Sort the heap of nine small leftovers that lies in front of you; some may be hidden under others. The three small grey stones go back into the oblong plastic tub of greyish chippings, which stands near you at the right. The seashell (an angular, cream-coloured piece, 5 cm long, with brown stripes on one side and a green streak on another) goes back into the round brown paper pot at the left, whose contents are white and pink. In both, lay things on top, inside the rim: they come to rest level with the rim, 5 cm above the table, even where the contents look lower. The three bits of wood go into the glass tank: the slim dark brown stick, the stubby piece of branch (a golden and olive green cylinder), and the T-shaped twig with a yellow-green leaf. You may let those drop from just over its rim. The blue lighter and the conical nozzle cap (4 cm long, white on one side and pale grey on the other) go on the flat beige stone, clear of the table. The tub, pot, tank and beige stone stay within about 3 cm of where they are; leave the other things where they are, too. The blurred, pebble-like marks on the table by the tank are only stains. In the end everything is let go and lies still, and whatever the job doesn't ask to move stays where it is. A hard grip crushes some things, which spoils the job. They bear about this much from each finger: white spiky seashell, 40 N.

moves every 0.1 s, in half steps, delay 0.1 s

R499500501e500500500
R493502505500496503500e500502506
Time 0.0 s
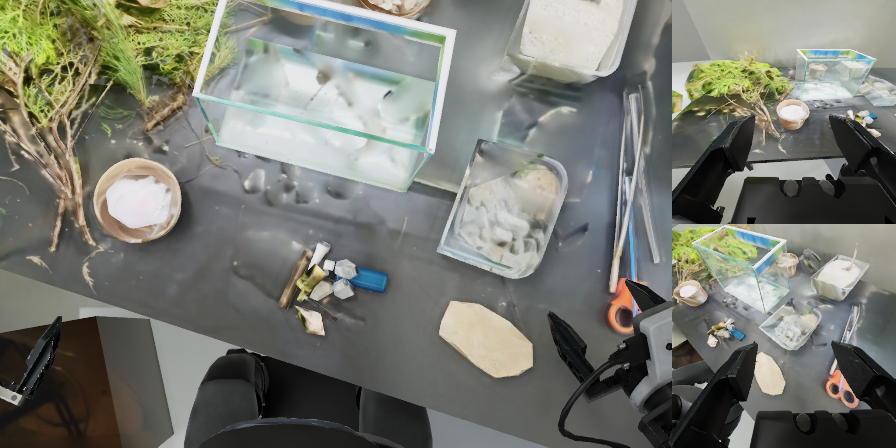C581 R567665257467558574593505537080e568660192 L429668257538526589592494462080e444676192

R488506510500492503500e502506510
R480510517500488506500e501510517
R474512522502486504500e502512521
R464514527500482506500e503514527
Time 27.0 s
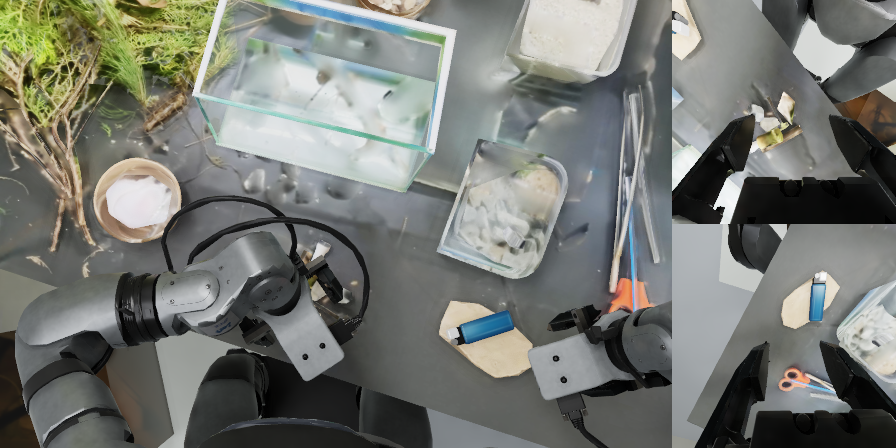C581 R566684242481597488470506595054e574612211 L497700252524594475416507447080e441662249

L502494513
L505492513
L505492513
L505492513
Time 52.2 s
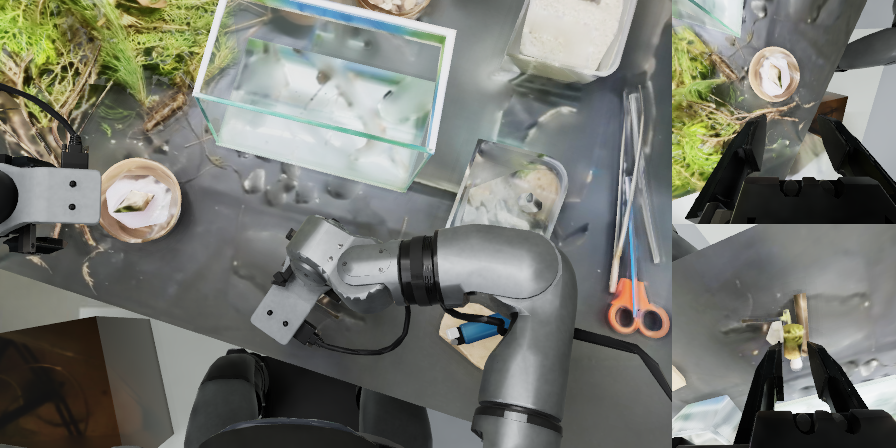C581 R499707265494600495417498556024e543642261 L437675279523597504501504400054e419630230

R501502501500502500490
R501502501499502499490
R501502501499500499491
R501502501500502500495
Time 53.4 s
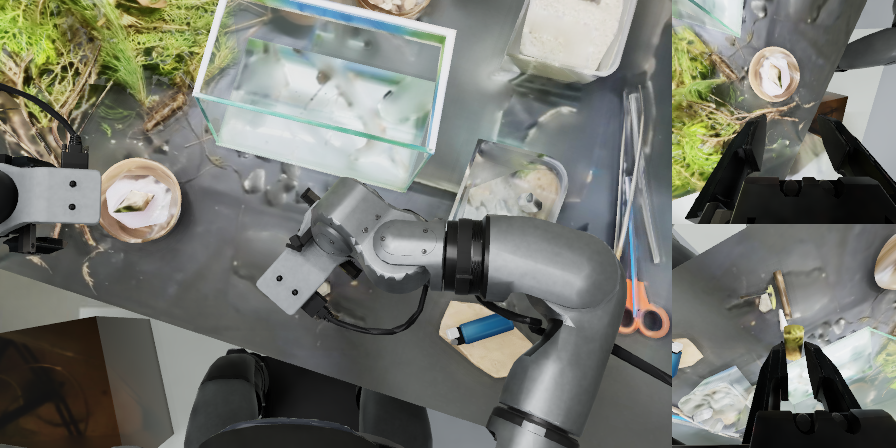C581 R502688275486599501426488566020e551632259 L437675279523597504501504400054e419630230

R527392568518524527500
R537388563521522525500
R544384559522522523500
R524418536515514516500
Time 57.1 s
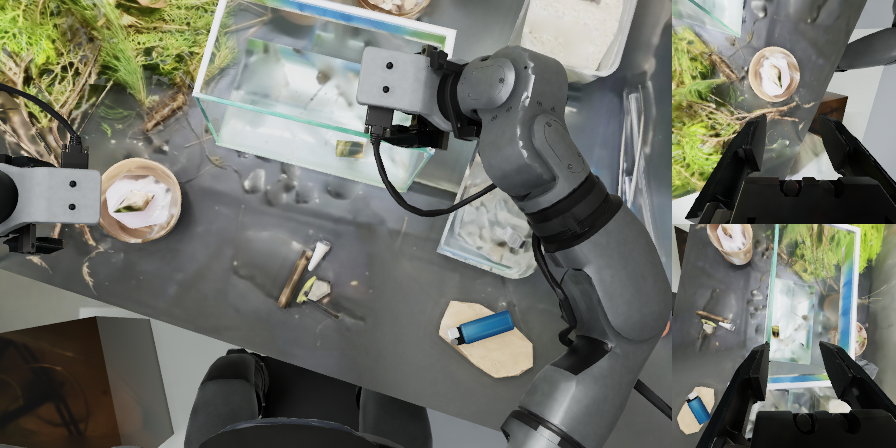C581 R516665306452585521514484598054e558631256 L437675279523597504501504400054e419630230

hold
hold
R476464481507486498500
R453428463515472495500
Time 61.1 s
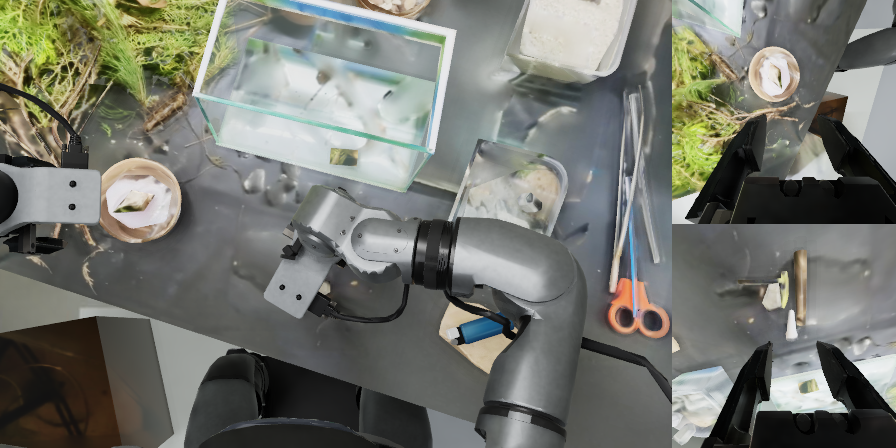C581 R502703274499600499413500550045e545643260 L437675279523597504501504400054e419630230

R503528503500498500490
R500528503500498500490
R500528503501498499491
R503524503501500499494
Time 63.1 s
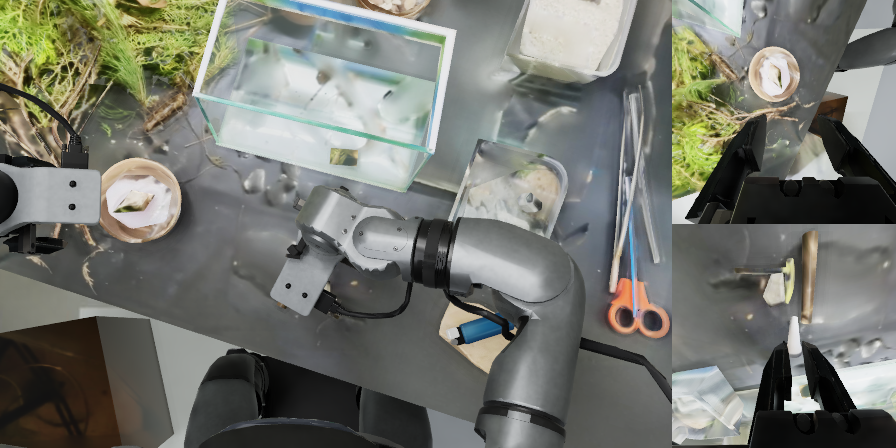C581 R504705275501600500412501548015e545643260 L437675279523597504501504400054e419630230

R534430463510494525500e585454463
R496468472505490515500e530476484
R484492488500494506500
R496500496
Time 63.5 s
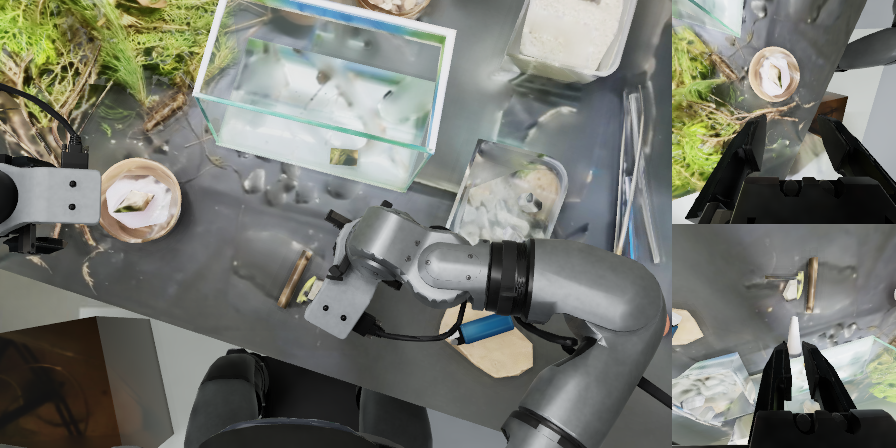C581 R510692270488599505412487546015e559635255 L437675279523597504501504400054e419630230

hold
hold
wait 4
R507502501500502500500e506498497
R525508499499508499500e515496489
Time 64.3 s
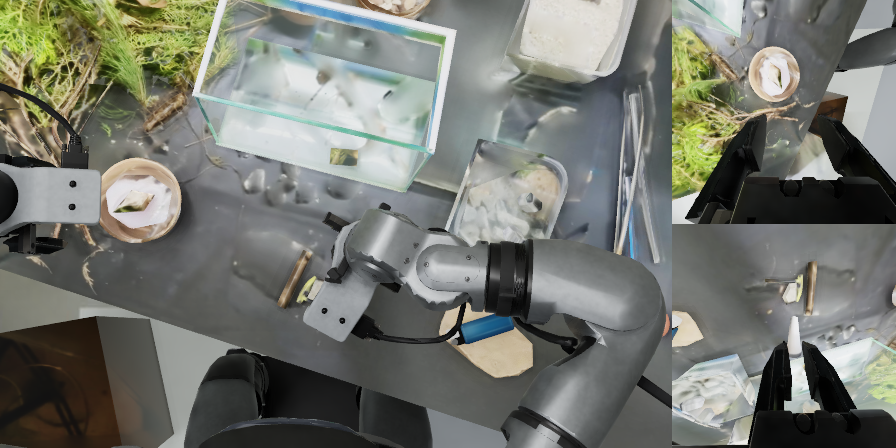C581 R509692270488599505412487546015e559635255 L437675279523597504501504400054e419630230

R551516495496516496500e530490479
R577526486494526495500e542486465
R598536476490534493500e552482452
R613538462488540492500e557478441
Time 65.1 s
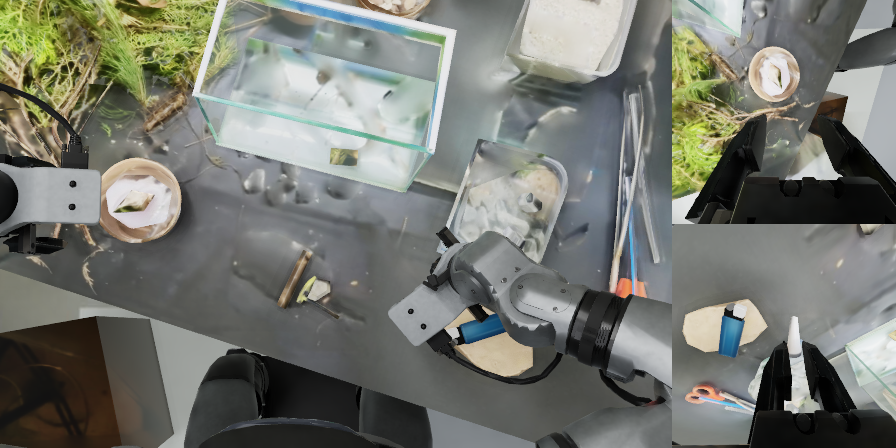C581 R538699265496600504435494575015e573628240 L437675279523597504501504400054e419630230

R592518408490552496500e523468418
R575514409490550496500e514470426
R557510417491542498500e506476437
R539506433493534499500e501480452
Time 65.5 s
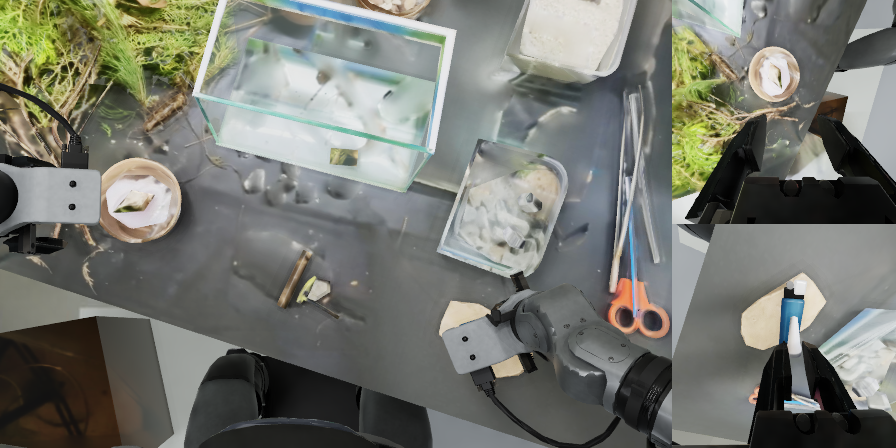C581 R556701250500600501465499594015e578622225 L437675279523597504501504400054e419630230

R523504451494522500500e500486467
R510504468494512500500e499494486
R505506477494506500500
R502506480493502499500
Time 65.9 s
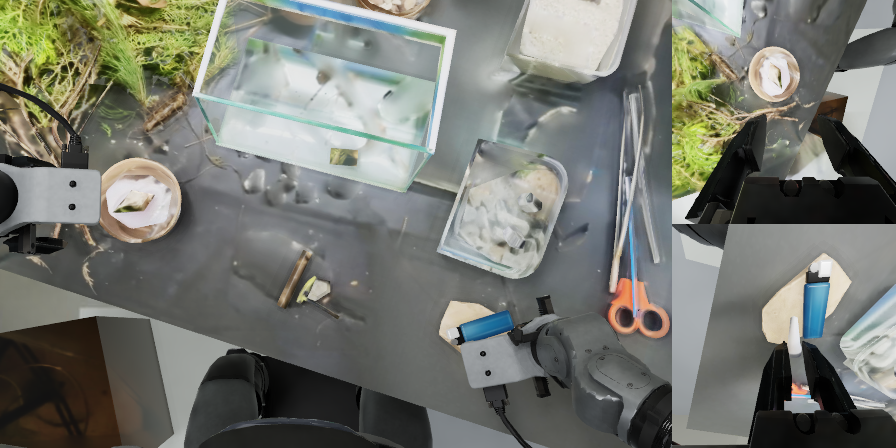C581 R560701245500600501476499597015e578620219 L437675279523597504501504400054e419630230

R502506480493502499500
R502506480493502502500
R501506482493502502500
R502504486
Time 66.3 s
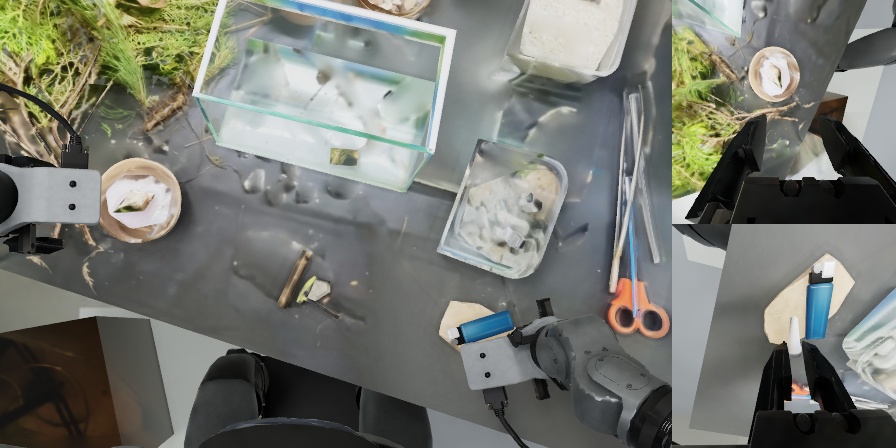C581 R560701245500600501476499597015e578620219 L437675279523597504501504400054e419630230

R504502493
R503500494
hold
hold
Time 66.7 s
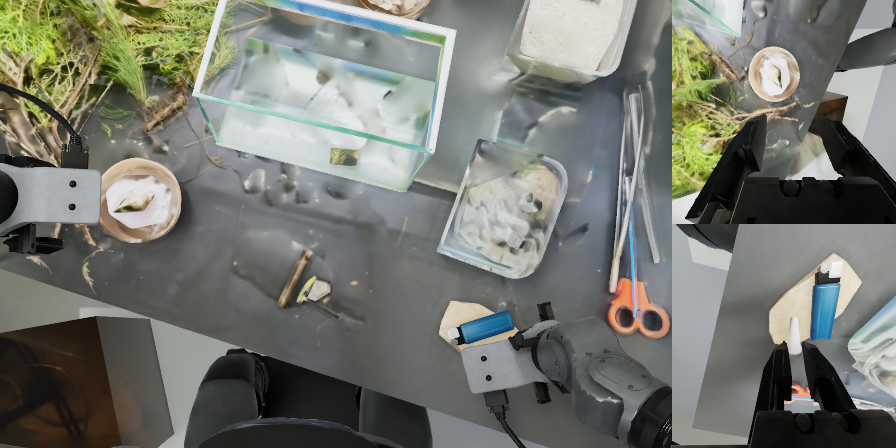C581 R561701243500600499477501597015e578620219 L437675279523597504501504400054e419630230

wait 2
R496508499
R494516497
R491522498
R493522499
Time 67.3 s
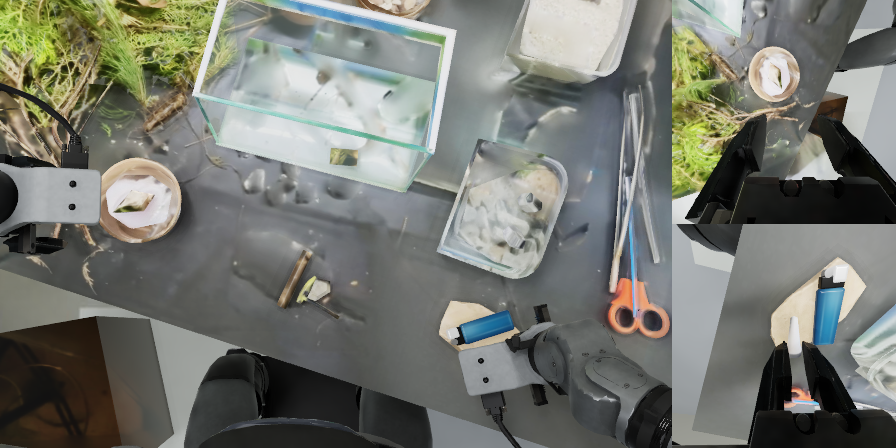C581 R560703242499600498477502597015e578620220 L437675279523597504501504400054e419630230

R497518500
R500516500
R503510503501500499514
R500504503501500499510
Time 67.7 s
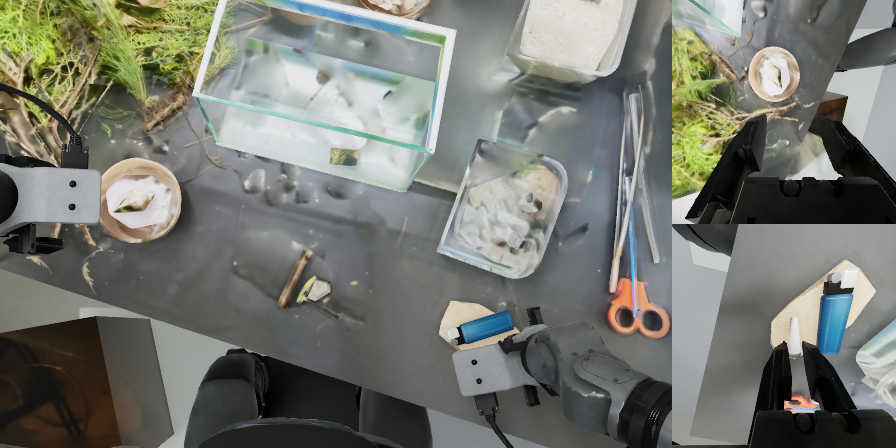C581 R559706242499600498477502597015e578622223 L437675279523597504501504400054e419630230

R500500503501500499506
hold
hold
hold
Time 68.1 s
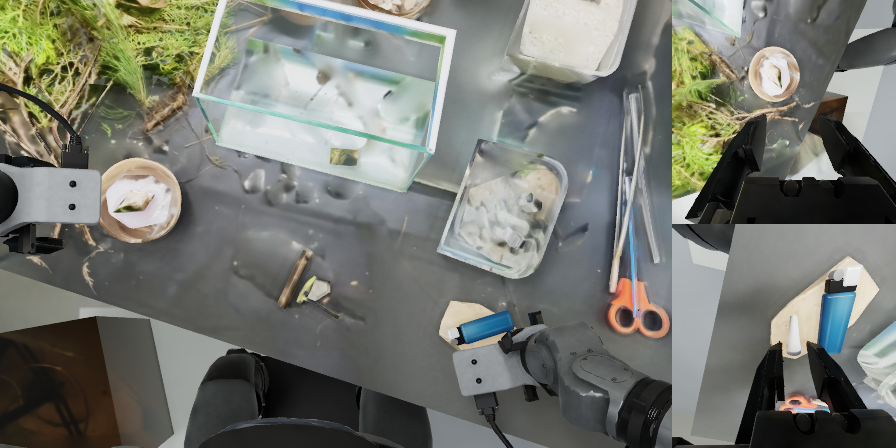C581 R559706242500600498477502597025e578622223 L437675279523597504501504400054e419630230

R499476501
R499452501
R470424518497484506530
R438412533492468515530
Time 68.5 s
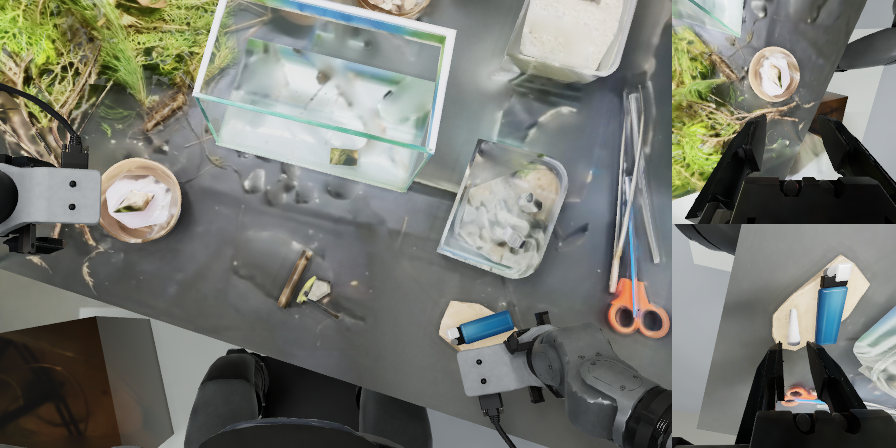C581 R559701242501600498478502597031e578620220 L437675279523597504501504400054e419630230

R446438527492472512518
R475470510495488506500
R494494500
R497496503
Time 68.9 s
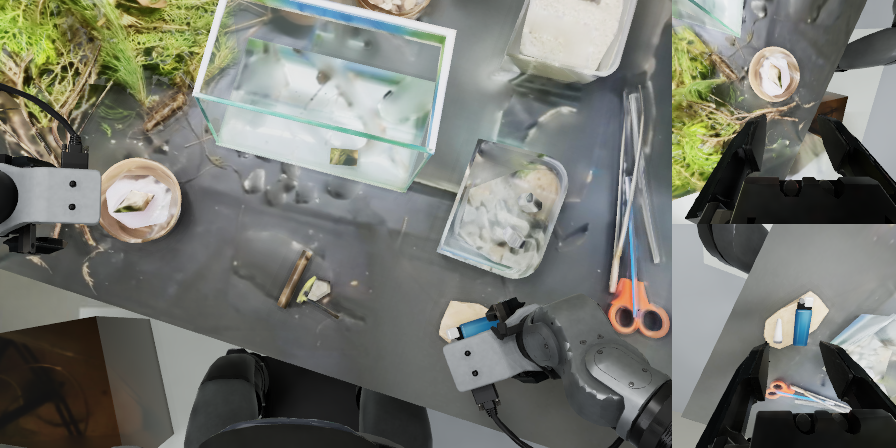C581 R552692246496600494466504594054e577618219 L437675279523597504501504400054e419630230

R499498504
R499498504
R499498504
hold
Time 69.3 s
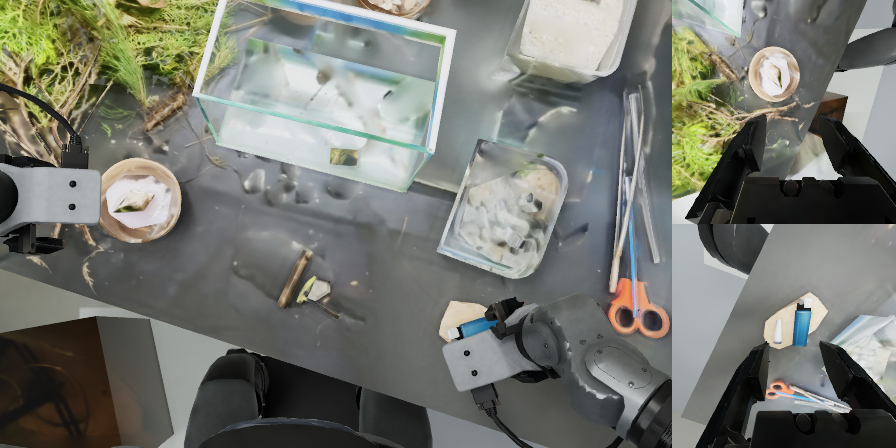C581 R552692246495600494466504594054e577618219 L437675279523597504501504400054e419630230

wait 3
R497500503503496500500e500500503
R486502512504482501500e501504514
R470504524507464504500e500510530
R452506535512444508500e499516545
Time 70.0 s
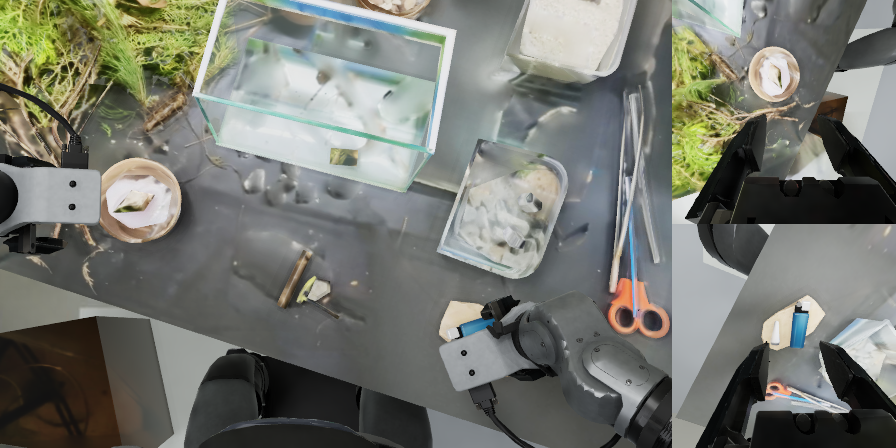C581 R550692247494600495460503592054e577619221 L437675279523597504501504400054e419630230

R439508537515430508500e494520557
R427510536516414509500e489524568
R415510534517402508500e481526577
R411510527519394506500e471526582
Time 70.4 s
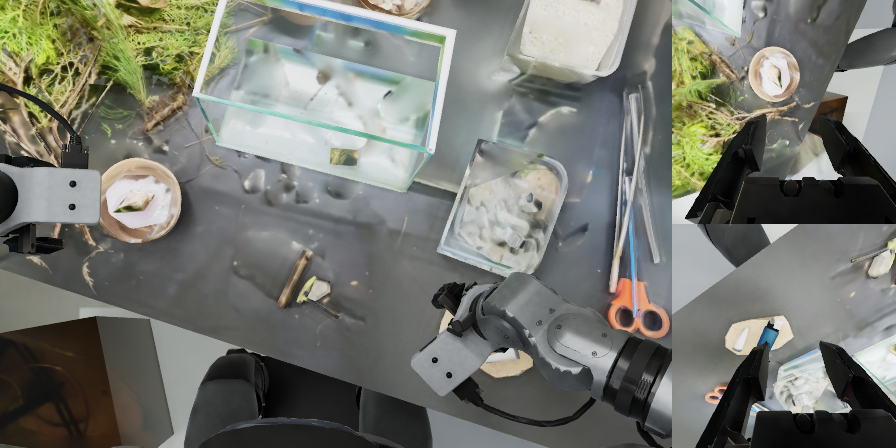C581 R538694253489599498425493566054e576622231 L437675279523597504501504400054e419630230

R407508518522388506500e460524583
R411508511523384502500e451520580
R419510502523384499500e443518575
R429512498525388496500e435516568
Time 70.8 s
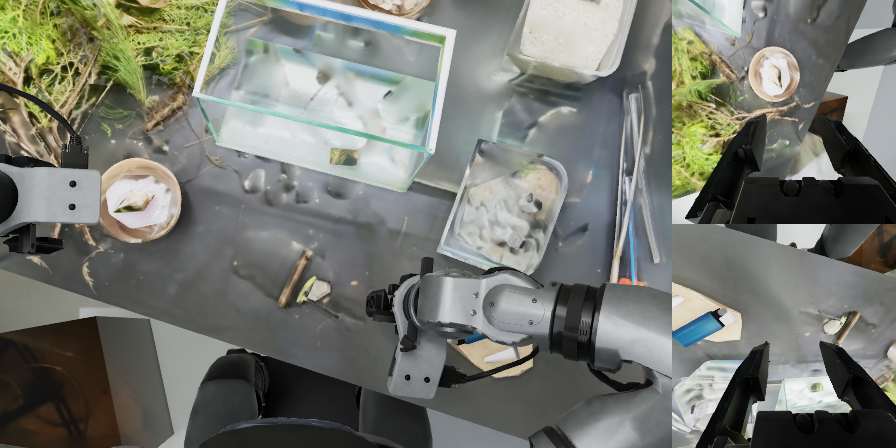C581 R521695255485599500401485503054e568627246 L437675279523597504501504400055e419630230

R442512498525396493500e435512557
R450512498525404493500e436510547
R460512499524416492500e439508537
R469508501521430492500e448504528
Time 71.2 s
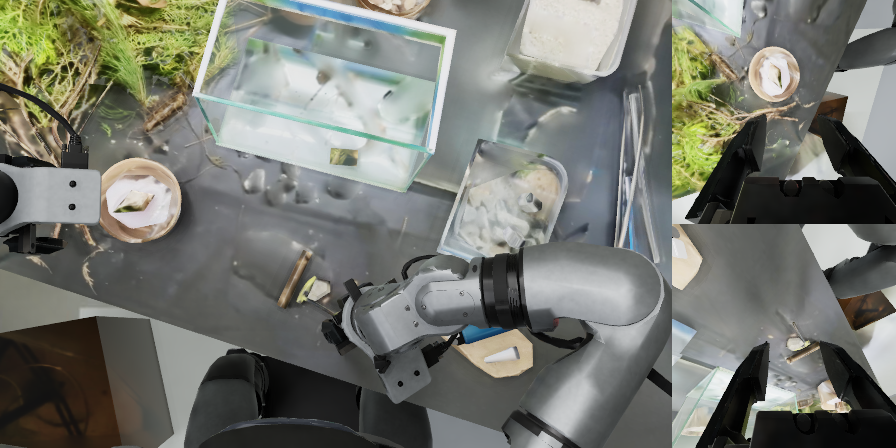C581 R510698253486599504418491443054e557630257 L437675279523597504501504400055e419630230

R478506504518446492500e457502520
R489504506513466495500e474500511
R495500509508484497500e487498505
R499500507504494498500
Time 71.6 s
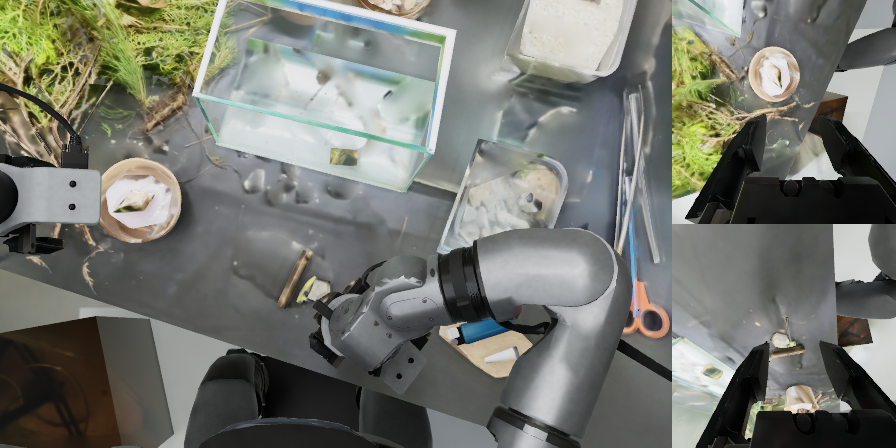C581 R506699253487599508438499422054e550631260 L437675279523597504501504400055e419630230

R499498504
R499498504
R499498504
R499498504
hold
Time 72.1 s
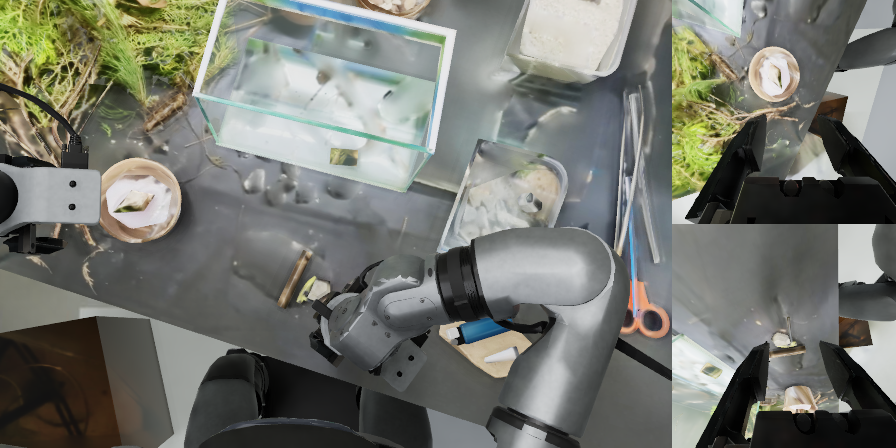C581 R506699253488599509440500420054e549631260 L437675279523597504501504400055e419630230

hold
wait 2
R499506501501500501495
R500514503501500501495
R501520501500500500490
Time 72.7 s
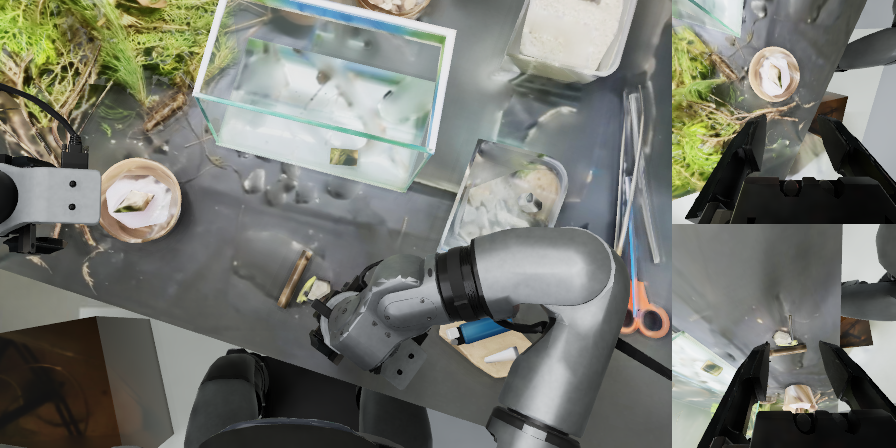C581 R506699254488599510441501420051e549631260 L437675279523597504501504400055e419630230

R503524500499502499490
R501526501499502499490
R501526501497502500490
R501528501497502500490
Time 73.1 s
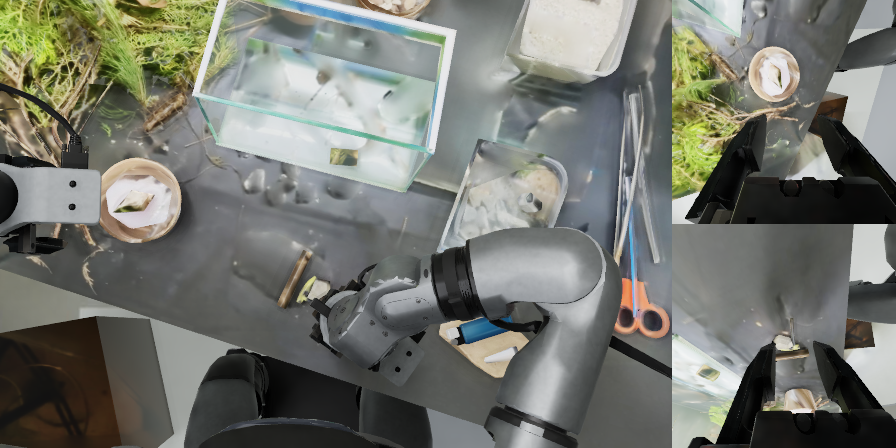C581 R505702254488599511441501420040e549633260 L437675279523597504501504400055e419630230

R501530501499502499490
R500532500499500499490
R499530501500500500490
R499526501500502500490
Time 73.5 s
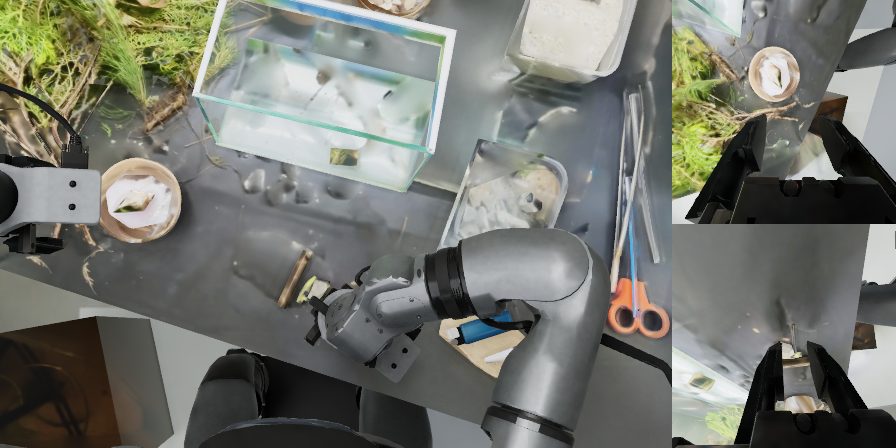C581 R505707255488599510441501419024e548636261 L437675279523597504501504400055e419630230

R500524500500502500493
R501518499
R501512499
R500508497499500499495
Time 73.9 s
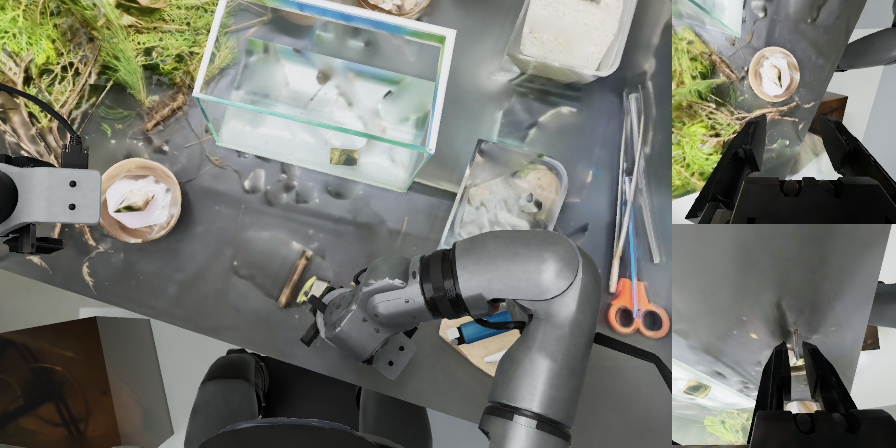C581 R505710256488599511440501420016e547639261 L437675279523597504501504400055e419630230

R501506496497500500495
R503504494497500500493
R504504496497502500494
R504504496499502499495
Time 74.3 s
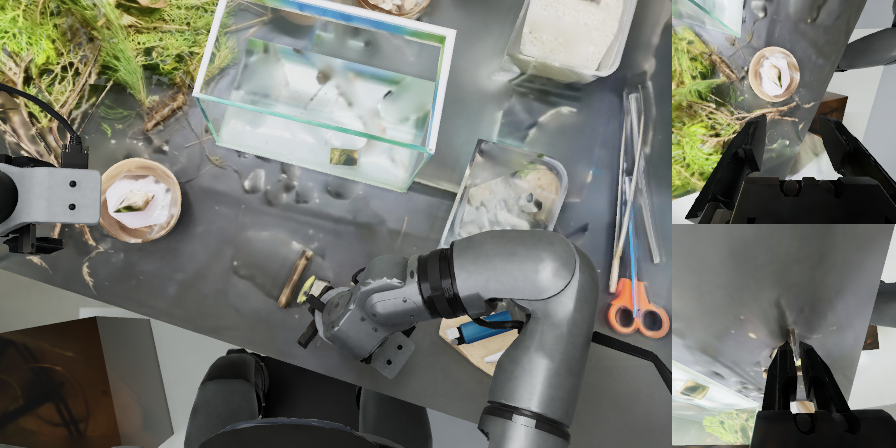C581 R504711256487599511441501420009e547639261 L437675279523597504501504400055e419630230

R504504496499500499495
R504502496
R504502496
R504460496499500499505
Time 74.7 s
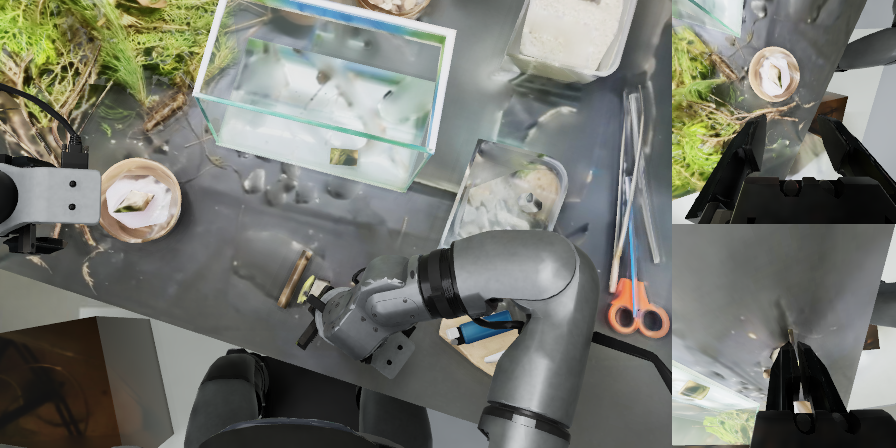C581 R504711256487599511440501420005e547638261 L437675279523597504501504400055e419630230

R503416497
R493392526509504511500
R481394553517508523500
R488398573524510527500
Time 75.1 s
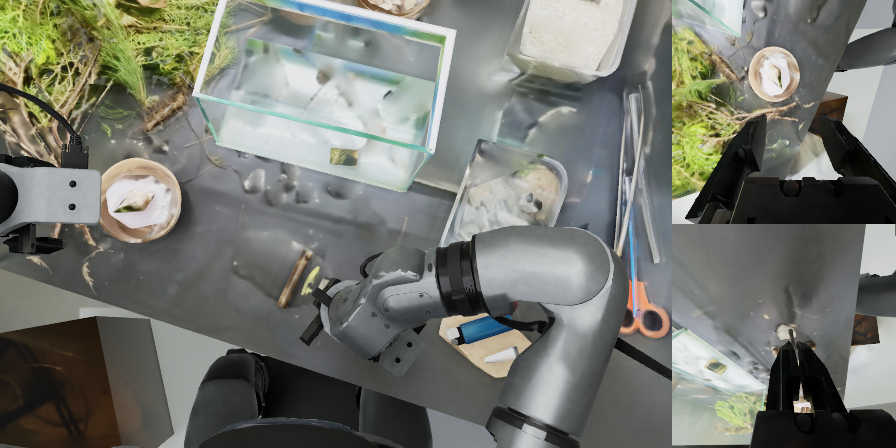C581 R506699259486598514438503421005e550630260 L437675279523597504501504400055e419630230

R491394578530508527500
R501388574534508525500
R506384571538506524500
R517378567542504519500
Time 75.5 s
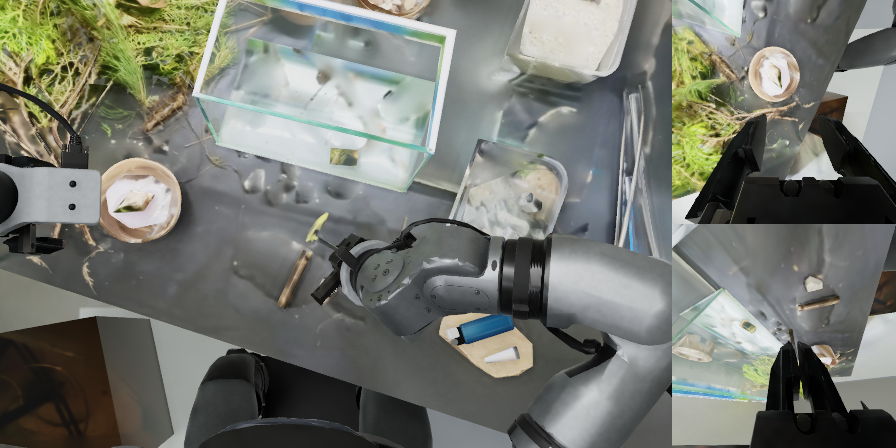C581 R507681272474591532432506427005e559620253 L437675279523597504501504400055e419630230

R523374564545504516500
R513414542532502510500
R501456520517498505500
R493484507507496501500
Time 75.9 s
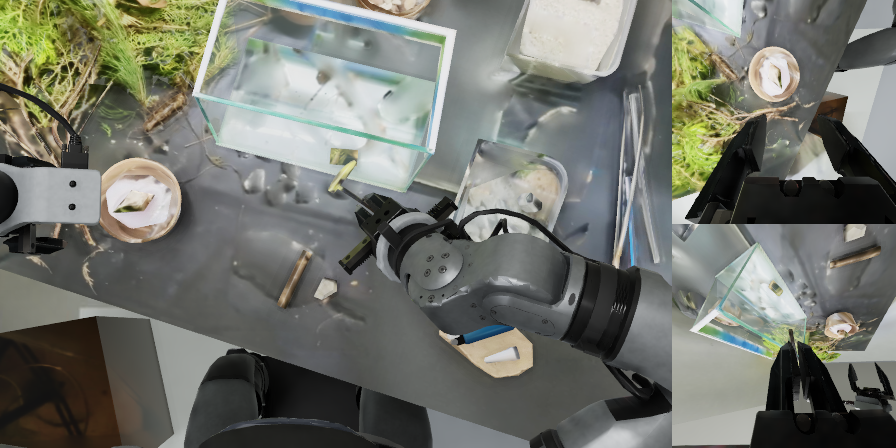C581 R511665280469581550429514432005e566614244 L437675279523597504501504400055e419630230

R493486507507498501500
R495486509
R495486509506500503500
R495488509
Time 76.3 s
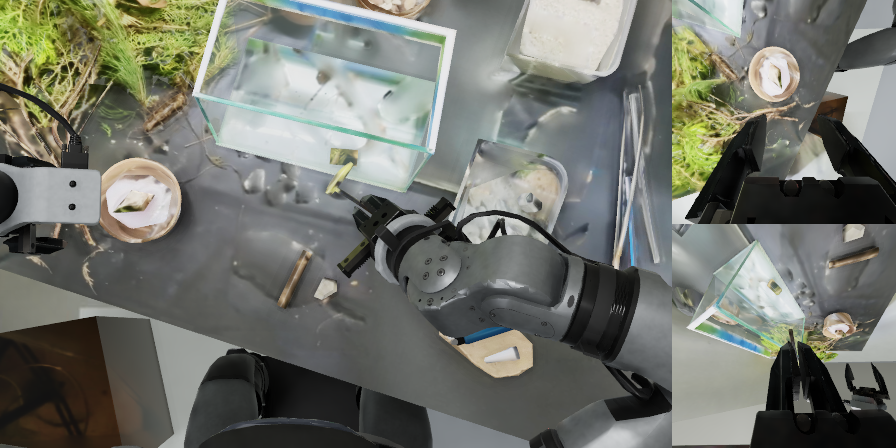C581 R511665280468581550430515431005e566614244 L437675279523597504501504400055e419630230

R496492507
R497494506
hold
hold
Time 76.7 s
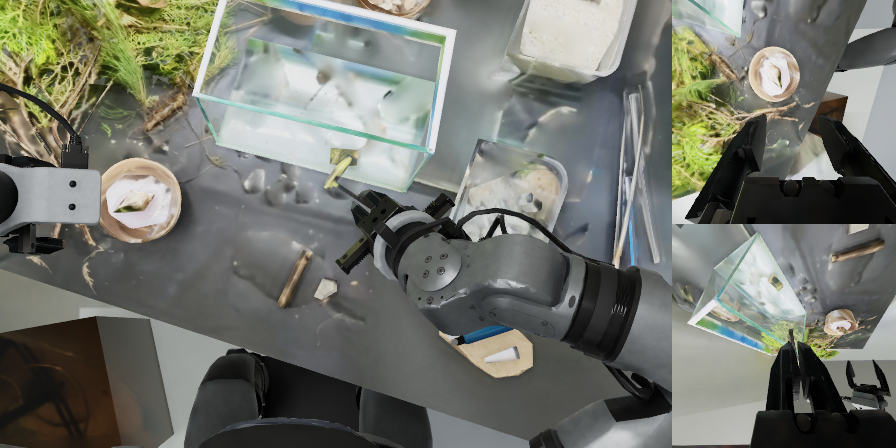C581 R510663281468580551429516431005e566614245 L437675279523597504501504400055e419630230

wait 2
R498498514502508504500e497504506
R494492551506526517500e494518519
R497488595508556529500e489540533
R513492625509580538500e485558540
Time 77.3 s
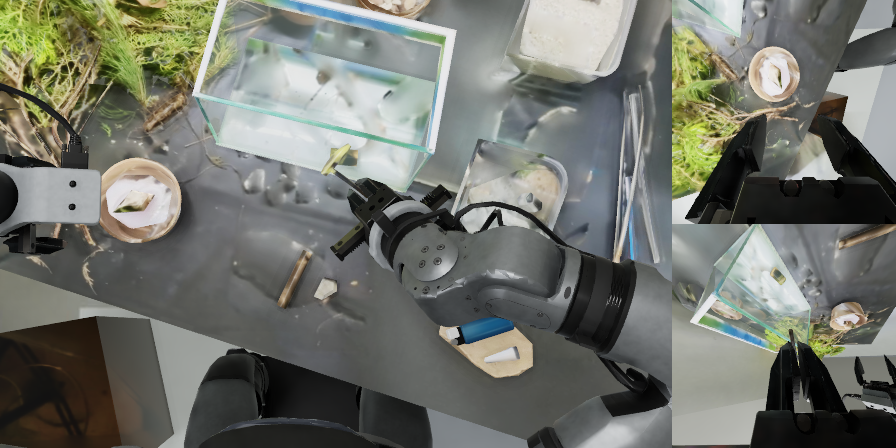C581 R509663286468577556423514438005e565616246 L437675279523597504501504400055e419630230

R537500629505596539500e482566538
R555512606500594535500e487562526
R550512570496570526500e491544516
R530502533498538514500e497522506
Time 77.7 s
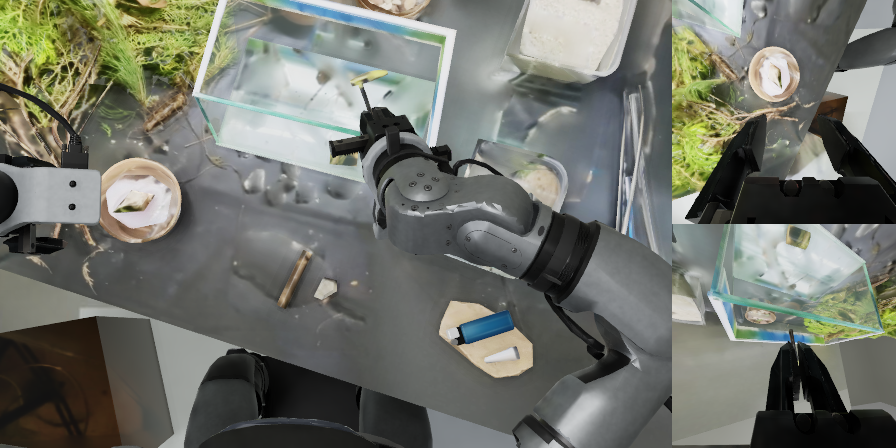C581 R513666304484572568402498479005e562626252 L437675279523597504501504400055e419630230

R512494511500514506500
R501496501
hold
hold
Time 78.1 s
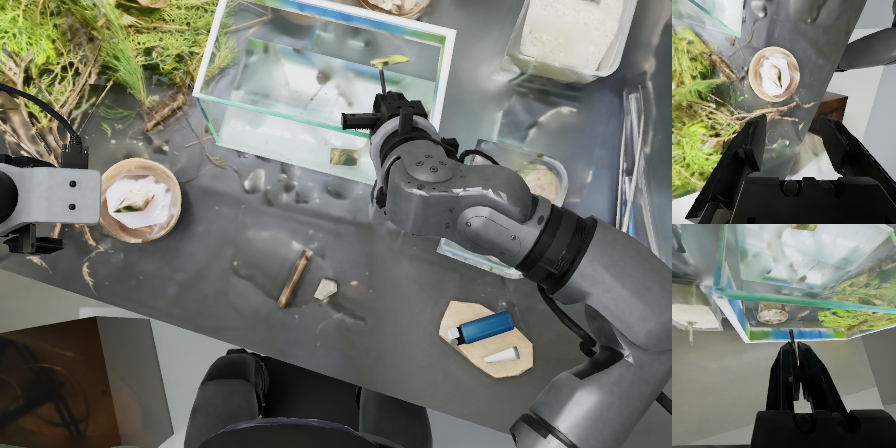C581 R517666308491571570400493495005e561628253 L437675279523597504501504400055e419630230

hold
hold
hold
R500500497499500501540
R500500497500500500540
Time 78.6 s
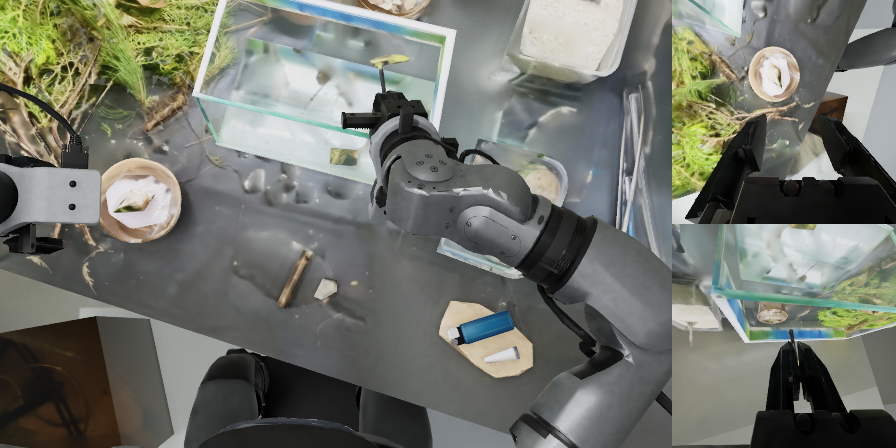C581 R517666308491571570400492495010e562629253 L437675279523597504501504400055e419630230

R501500499500500500539
R503500500500502500520
R501500501500502500508
hold
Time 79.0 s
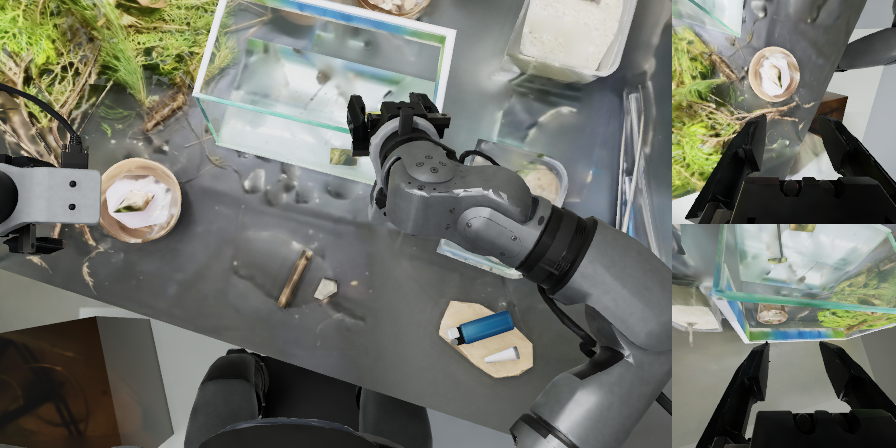C581 R517666308491571569400492495054e562629253 L437675279523597504501504400055e419630230

hold
hold
hold
R490466466489508506500
R483432436476518511500
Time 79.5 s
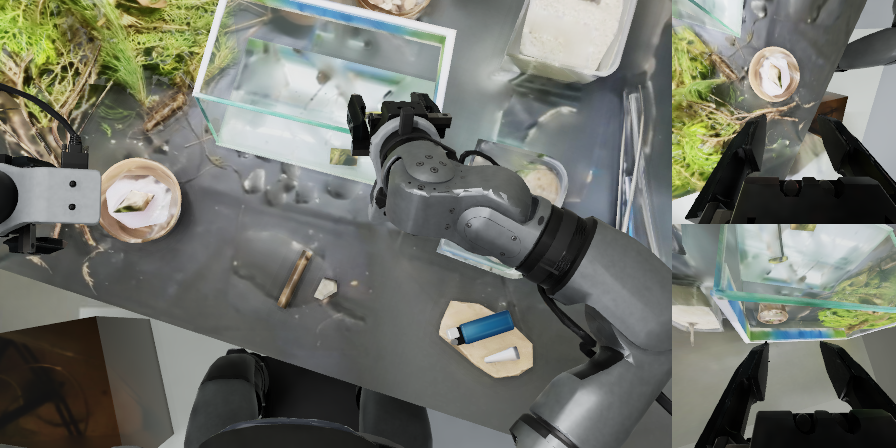C581 R517666308492572569400492497055e562628253 L437675279523597504501504400055e419630230

R482438443481514512500
R490470469488506508500
R500496492
hold
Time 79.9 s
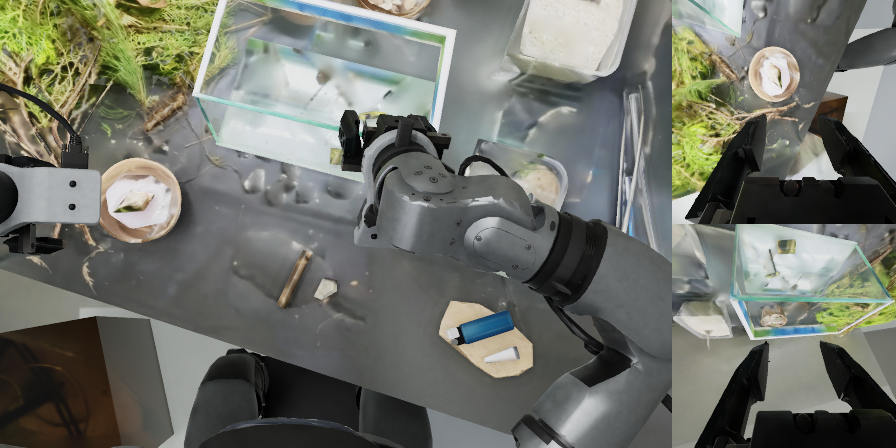C581 R515658300493578563401487504055e561624253 L437675279523597504501504400055e419630230

R501496501
R503496503
R501496501
hold
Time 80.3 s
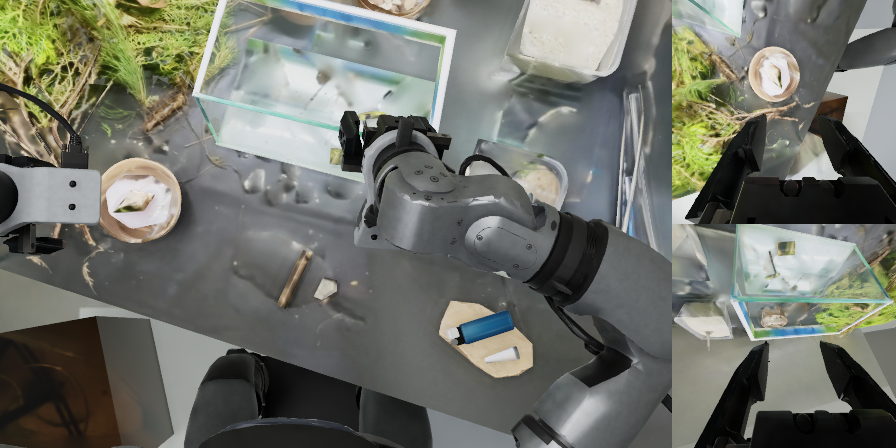C581 R515658300493578562401487504055e561624253 L437675279523597504501504400055e419630230

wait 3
R493506496497500503500e497502503
R471524484488498508500e488504510
R440550465472498515500e474506520
R414578443456496522500e460510529
